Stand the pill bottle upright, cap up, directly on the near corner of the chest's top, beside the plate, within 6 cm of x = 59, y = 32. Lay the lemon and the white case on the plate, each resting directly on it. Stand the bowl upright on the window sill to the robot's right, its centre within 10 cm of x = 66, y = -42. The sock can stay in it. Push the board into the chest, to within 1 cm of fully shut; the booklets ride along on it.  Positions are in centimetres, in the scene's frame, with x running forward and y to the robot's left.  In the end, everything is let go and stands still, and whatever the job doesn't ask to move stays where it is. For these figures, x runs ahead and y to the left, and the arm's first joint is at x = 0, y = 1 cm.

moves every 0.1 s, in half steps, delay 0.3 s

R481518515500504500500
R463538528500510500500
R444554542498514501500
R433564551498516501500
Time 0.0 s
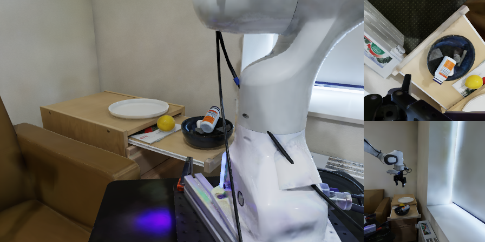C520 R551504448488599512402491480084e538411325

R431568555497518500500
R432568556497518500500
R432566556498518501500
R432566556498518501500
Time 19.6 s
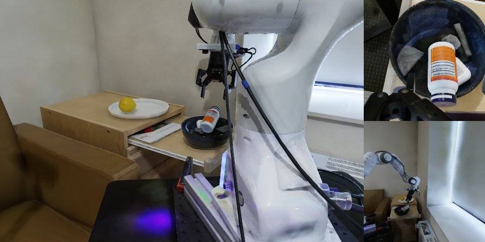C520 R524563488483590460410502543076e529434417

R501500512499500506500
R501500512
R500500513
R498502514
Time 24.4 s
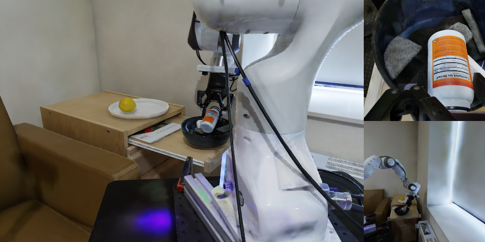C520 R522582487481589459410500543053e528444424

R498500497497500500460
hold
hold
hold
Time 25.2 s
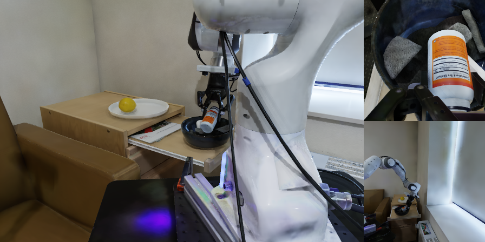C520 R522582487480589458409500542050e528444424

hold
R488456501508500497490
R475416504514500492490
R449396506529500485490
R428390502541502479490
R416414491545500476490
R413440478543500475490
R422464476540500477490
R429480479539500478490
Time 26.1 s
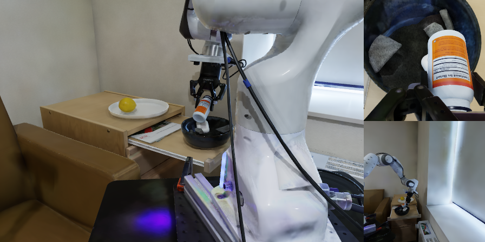C520 R514572492484594470410498543050e524436418

R432486486537502479490
R431486492537502479490
R454484492529502485490
R451482495529500485490
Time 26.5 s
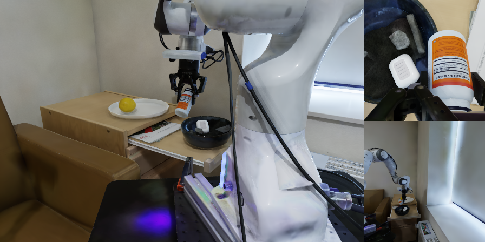C520 R498568491494599488409499542050e516428409

R447480500532500486490
R435480504536500485490
R449480499529500488490
R442482496529500488490
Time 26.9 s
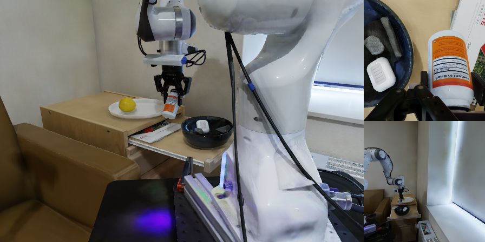C520 R487568491501600501409501542050e509426405

R438484502530500487490
R428486507536500485490
R444492505530500490490
R436496506530500490490
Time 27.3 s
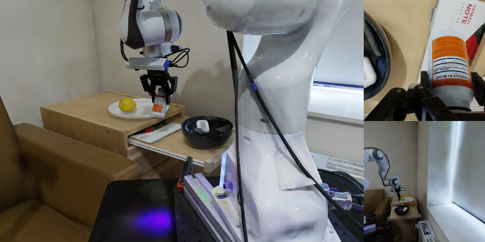C520 R477567492507599513409501542050e503426401

R434498512532498489490
R425494520535498486490
R435494520528498491490
R429504522532498489490
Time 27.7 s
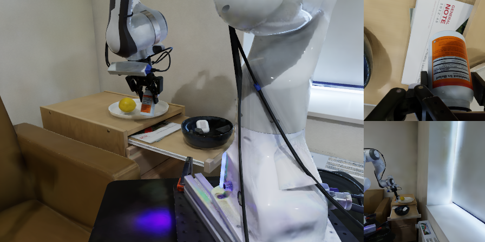C520 R465566491515595527410502543050e492428395

R431510525533498487490
R431514528535496486490
R443512524530496490490
R455520524526496491490
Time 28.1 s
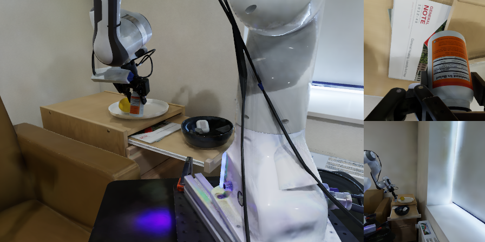C520 R455566491521590539410502544050e481433389

R469522526522496493490
R479520526519496495490
R483518523518496497490
R483512520515496496490
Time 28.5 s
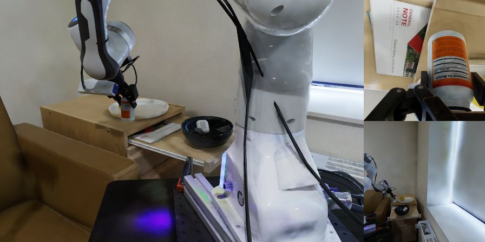C520 R447570492526583549410502544050e470441383

R483508518513494498490
R482504516512494499490
R484504515512494499490
R485504514512496499490
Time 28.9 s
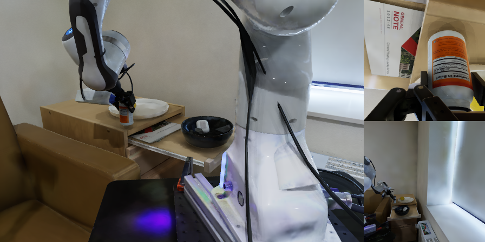C520 R445575493528580553410502544049e465447382

R487500512512496499490
R490498510509496498490
R493498508507494500490
R495498506506496501490
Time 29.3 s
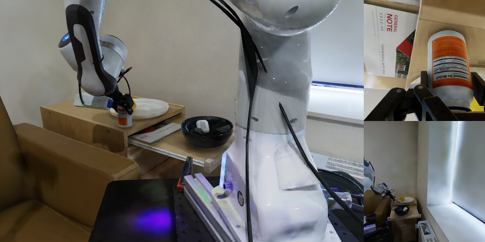C520 R443577494529578556410502544049e463451381

R496498508506496501490
R496498508503496500490
R496498505
R498498504
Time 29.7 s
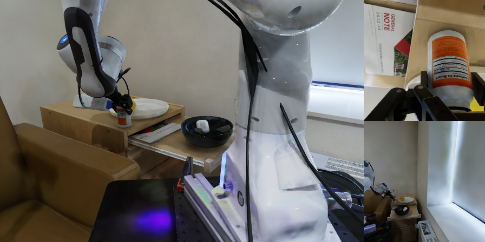C520 R442577494529577557410501544049e462452380

hold
hold
hold
hold
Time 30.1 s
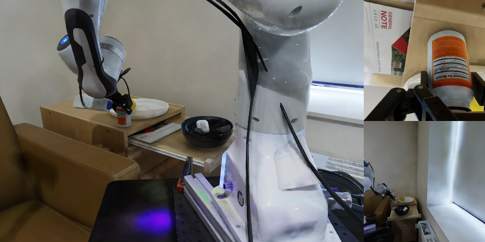C520 R442577495528576559410501543049e461452380

R502498499500500500527
R502498499500500500527
R502498499500500500527
R502498499500500500521
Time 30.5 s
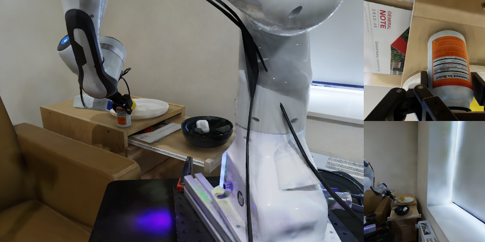C520 R442577495528576559409501542049e461453380

R500498497500500500513
hold
hold
hold
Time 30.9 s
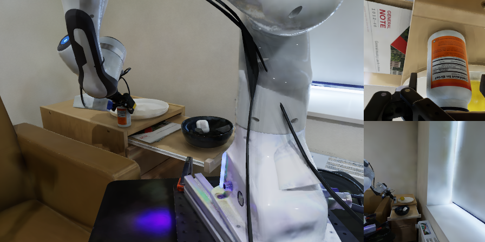C520 R442576496528576559409501542074e461453379

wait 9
R494454485
R487408472498496501500
R512380456490486503500
R541368441478476501500
R579408442473474501500
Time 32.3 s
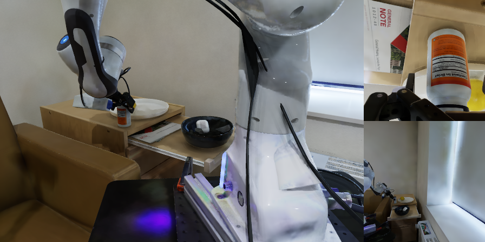C520 R441574495528575560409500542077e462451378

R598450451474474502500
R606484457475476504500
R581502468482480503500
R576508478484482502488
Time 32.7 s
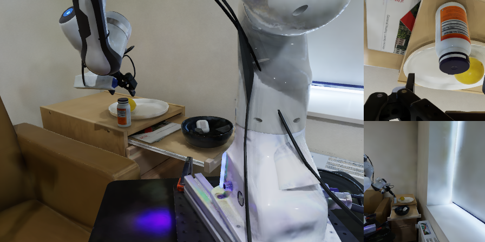C520 R446559492523577559406502534077e470437375

R575506483484480502488
R583506487484480502489
R568500494487482502500
R572498496488482504500
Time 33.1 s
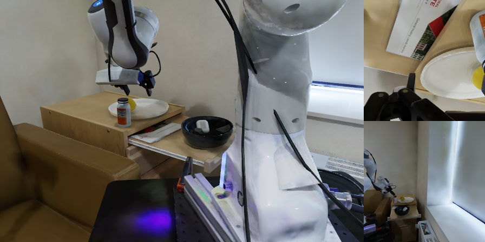C520 R460559488517582554403503525071e478429377

R574498494490482503500
R582500493487480502500
R569498495490484503500
R570498497490484503500
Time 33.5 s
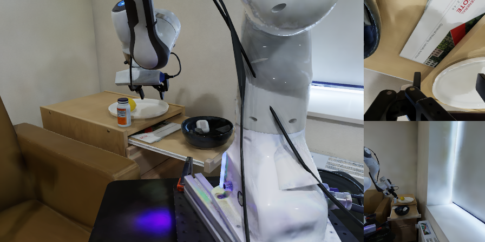C520 R471562486513585551402504518064e483427382

R570500497490482503500
R578506496490480503500
R562502498492484503500
R566504500492484503500
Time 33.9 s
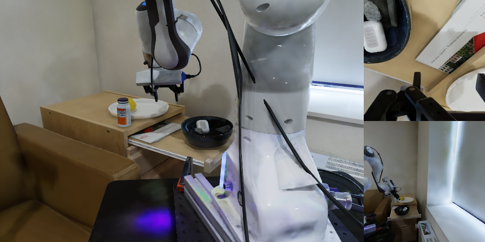C520 R484563485509588547401505512064e489425387

R567508502492482503500
R572512503490480503500
R565506506492482503500
R558504511492484503500
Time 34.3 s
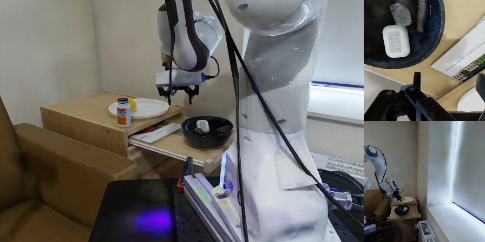C520 R494566484506590544400504506064e495424392

R548502514494484502500
R538502517496484501500
R536500521498486501500
R530498523500488500500
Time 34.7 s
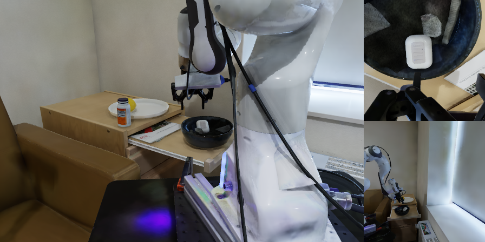C520 R506570482502592538400503498064e506424400

R523498523500488500500
R518498524500490500500
R518498524500490500500
R521498524500492497500
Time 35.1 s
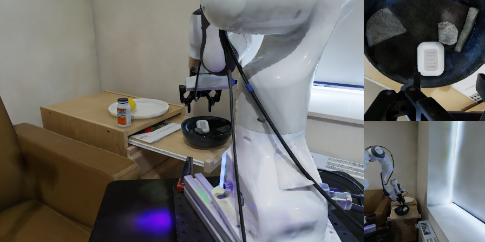C520 R511572481499593536400501493064e514424404

R525498523500492497500
R521496524501492494500
R515496524502494496500
R514494525501496494500
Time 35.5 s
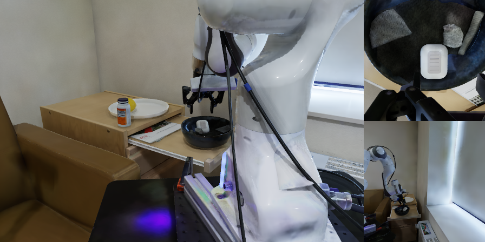C520 R513573481496594534400500490064e519424405

R510494523502496496500
R510494523502496496500
R513494523502496496500
R510496520
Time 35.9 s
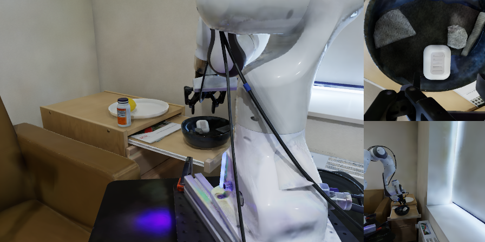C520 R514574481496594534401500489064e521424406

R508496514
R503498508
hold
hold
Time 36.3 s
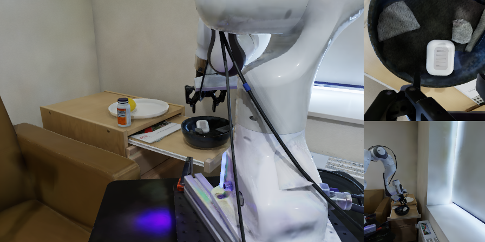C520 R515573484496594535401501488064e522424406

R498500497
hold
hold
hold
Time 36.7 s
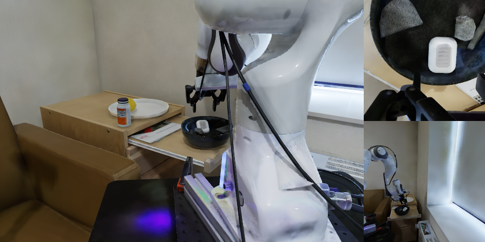C520 R515573485497594535401501487064e523425407

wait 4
R500526503
R499548508
R497564512
R494558515
R494558522502500503500
R495550526
R498546527
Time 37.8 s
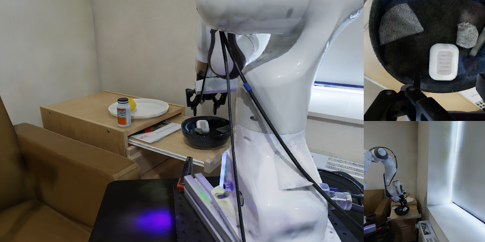C520 R516577484497594534401502487064e520427409

R499540526
R498536524
R498532524
R497530522
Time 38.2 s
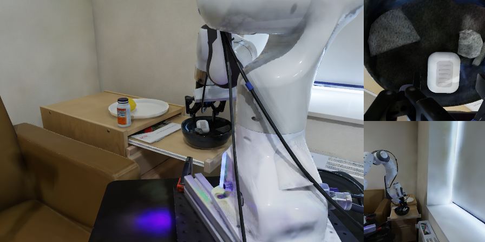C520 R515583485497594533401501488064e517432413

R499528521
R499526521e489532521
R499522518e492526519
R498516517
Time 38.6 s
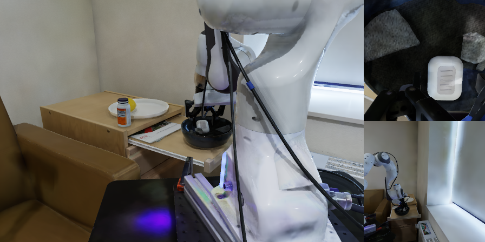C520 R515587486496594533401501488064e515435416

R496512511
R499510508
R499508508
R499508508
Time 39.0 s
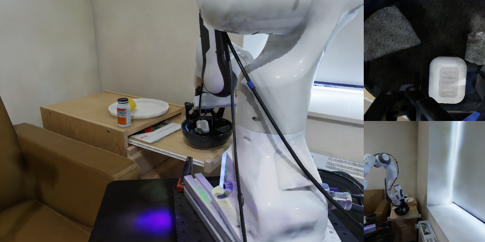C520 R515588487497594534401502487064e514437417

R498508507
R499508506
R499506506
R499502506
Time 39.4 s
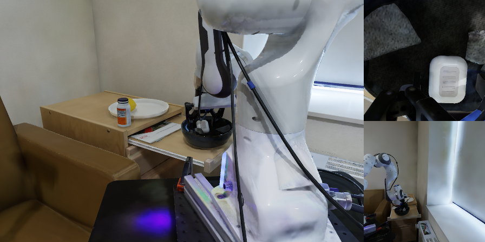C520 R515589487497594534401501487064e514438418

R499500506
hold
hold
hold
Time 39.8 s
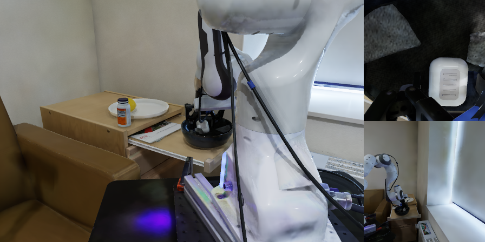C520 R515590488496594535401501487064e514439418

hold
R500500497498500501460
R500500497498500501460
R502498499500500500460
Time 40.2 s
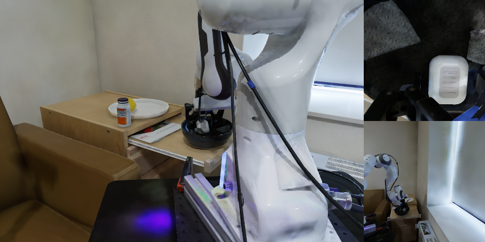C520 R515590488496594535401500487064e514439419

R502498499500498500460
R502498499500498500460
R502498499500498500460
R500498497500500500460
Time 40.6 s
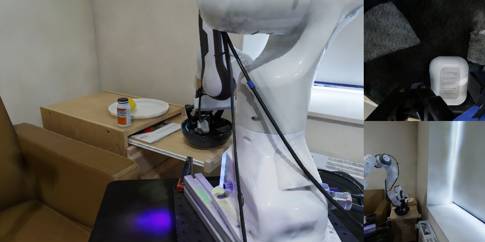C520 R515590488495594535401500488043e515439419

R500498497500500500460
R502498499
R500498497
R502498499
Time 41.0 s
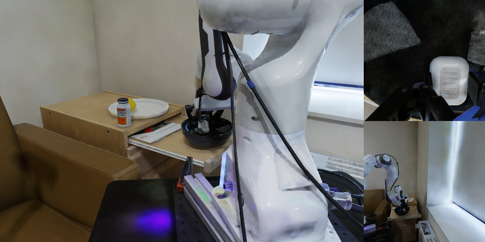C520 R515590488495594535401500487041e515439419

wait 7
R489456506497502500490
R481414515
R463400533492506499490
R469406539493506498490
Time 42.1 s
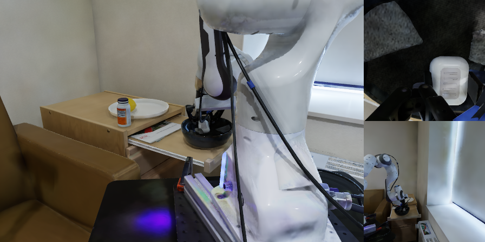C520 R515590488495594535401500487041e516438418

R456410554490508497490
R446440558488506497490
R432468562486506498490
R426488561484504499490
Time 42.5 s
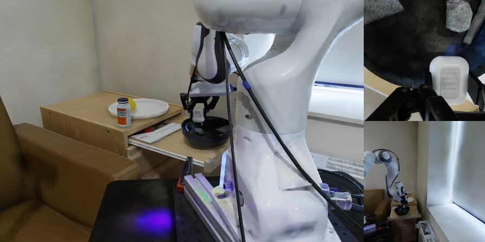C520 R510579492495595532401499489041e526430413

R420504563484504499490
R418514567486504501490
R419520569484504502490
R419524572484502502490
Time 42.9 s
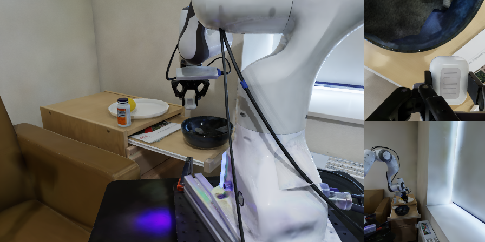C520 R502571501499596528400500494041e531428411

R413524574484502502490
R410522573484502502490
R406522571484504502490
R404522573484504502490
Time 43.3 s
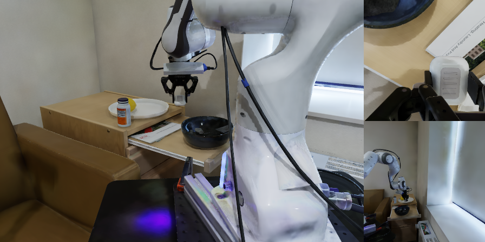C520 R492571510500597523400501497041e530433416

R405522570485502504490
R405530570484502505490
R408540567482504503490
R413546564481504505490
